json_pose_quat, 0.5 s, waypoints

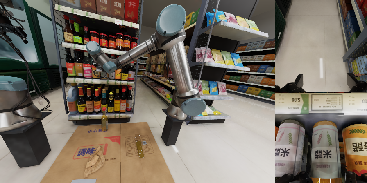R 364 125 587, 91 -1 -42, 1 100 0, 57. L 369 713 717, 48 0 -88, 0 -100 0, 88. Camera -461 -25 641, 92 -23 -31, -21 -97 10
{"right": {"position": [0.364, 0.125, 0.587], "rotation": [0.539, 0.004, 0.842, -0.005], "gripper": 0.057}, "left": {"position": [0.369, 0.713, 0.717], "rotation": [0.001, 0.969, 0.000, 0.248], "gripper": 0.088}}

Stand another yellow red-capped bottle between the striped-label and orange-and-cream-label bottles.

{"right": {"position": [0.339, 0.126, 0.587], "rotation": [0.537, 0.003, 0.843, -0.005], "gripper": 0.072}}
